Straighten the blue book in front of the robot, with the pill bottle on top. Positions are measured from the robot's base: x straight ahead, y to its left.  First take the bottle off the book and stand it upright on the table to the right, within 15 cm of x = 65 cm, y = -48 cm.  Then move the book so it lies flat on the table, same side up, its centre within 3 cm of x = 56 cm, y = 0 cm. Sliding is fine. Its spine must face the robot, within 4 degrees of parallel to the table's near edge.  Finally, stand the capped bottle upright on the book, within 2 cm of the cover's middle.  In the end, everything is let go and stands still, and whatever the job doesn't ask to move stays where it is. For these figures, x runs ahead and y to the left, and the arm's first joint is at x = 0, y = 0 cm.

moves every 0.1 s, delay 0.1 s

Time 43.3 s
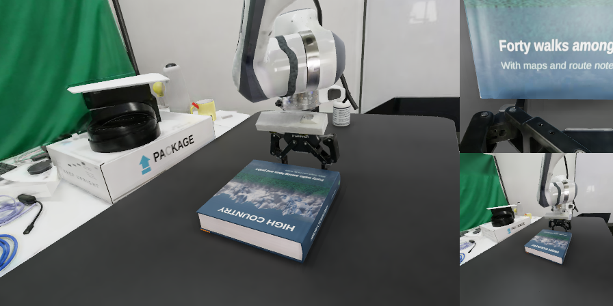C524 R531586396503600503416501555090e547453298

R518455514496501503500
R516437511496499503500
R517442514496496503500
R520455515495493503500
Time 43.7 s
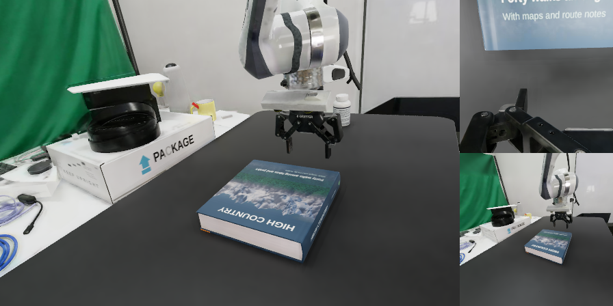C524 R535573405502600504417500555090e549449301

R525471518495491502500
R523486512496492501500
R523491518496492501500
R521492524497491501500
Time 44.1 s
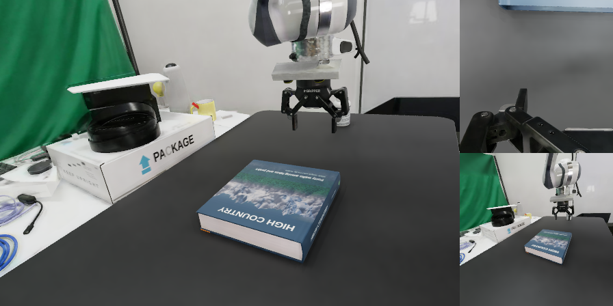C524 R542566412501600503413499550090e552444306

R521490531497489501500
R516491525497491501500
R518492527497491501500
R518492529497491500500
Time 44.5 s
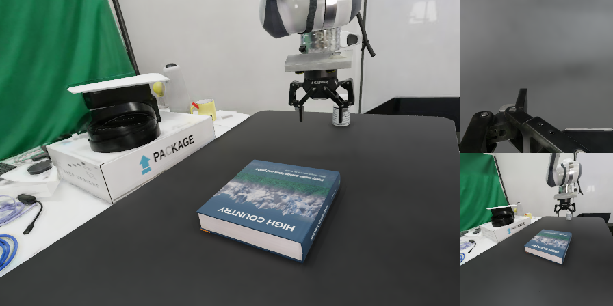C524 R548563421500600502410499543090e554444313

R521492533497490500500
R516495527498491500500
R518496529498491500500
R519498531498490499500
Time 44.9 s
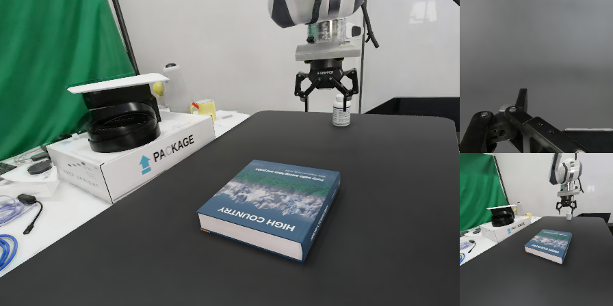C524 R554559430499600502407498536090e556444320

R521498535498489499500
R516499529498491499500
R518499531497491499500
R518498533497491499500
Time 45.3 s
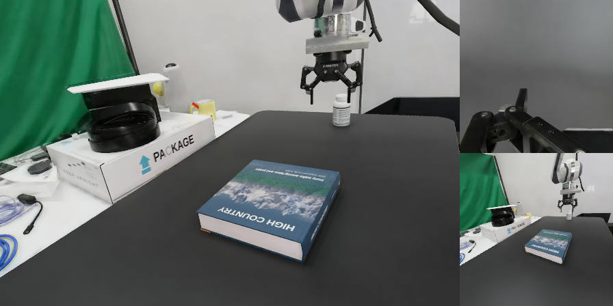C524 R560557440499600502404499529090e559446328

R520497537498490499500
R516498530498491499500
R518498531498491499500
R518498533498490499500
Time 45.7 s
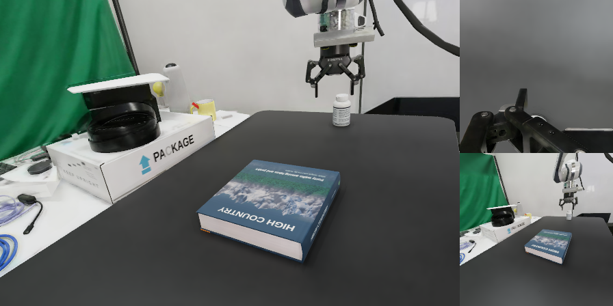C524 R566555450500600502402499521090e562449336

R520497538498489499500
R517498531498491500500
R518498533498491500500
R519497534498491499500
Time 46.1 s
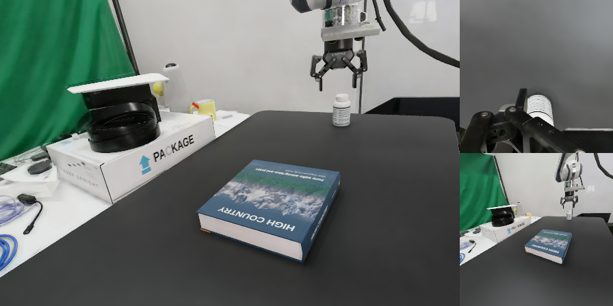C524 R572553460499600502401499513090e567452344

R519496537498490499500
R516498531498492499500
R515499529498492499500
R513500525498493499500
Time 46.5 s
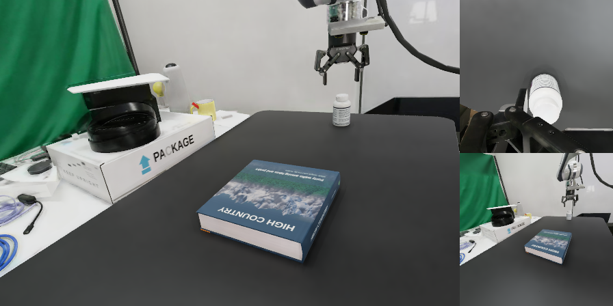C524 R578551469499600501400499506090e572455351

R511500523499493499500
R509500520499494499500
R508500516499495499500
R507501513499496499500
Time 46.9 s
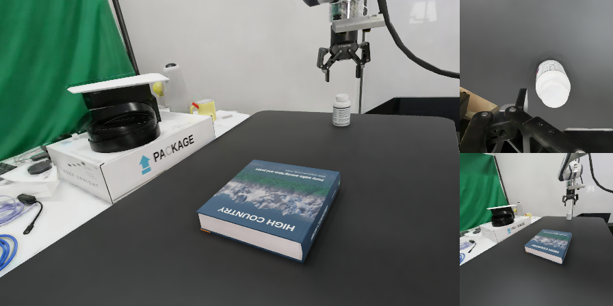C524 R581551475500600501400500502090e576458356

R506501511498496500500
R506501510498496500500
R506500510498496500500
R507500511499496499500
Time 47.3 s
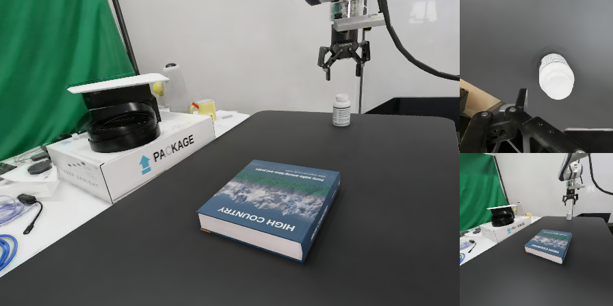C524 R582550477499600501400499499090e579460358

R505501508499497499500
R503501505
R502502502
R501502501
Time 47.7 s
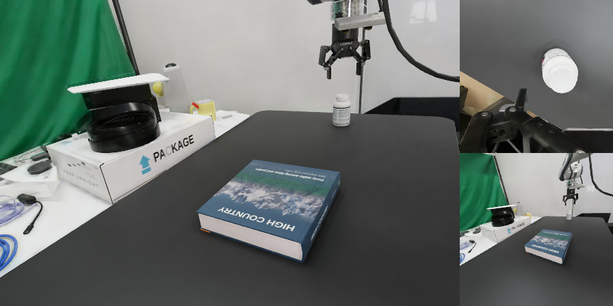C524 R583550479500600501400500498090e581461360

R502502501
R502502501
R503502500
R503502500
R503501500
R503501500
R503501500
R503501500
R502501500
R501501500
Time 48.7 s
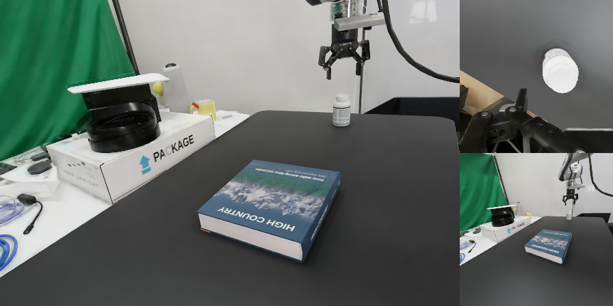C524 R583550479501600501400501497090e581462360

hold
hold
hold
hold
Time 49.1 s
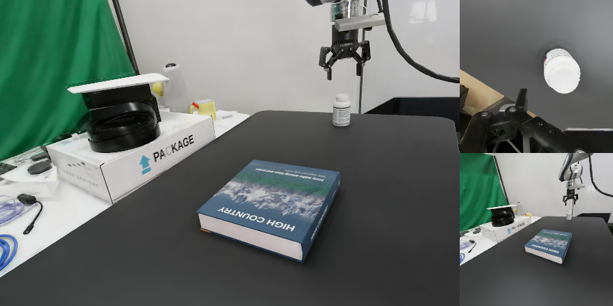C524 R584551479501600500400501496090e582462361

hold
hold
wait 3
R496513501
R493528504
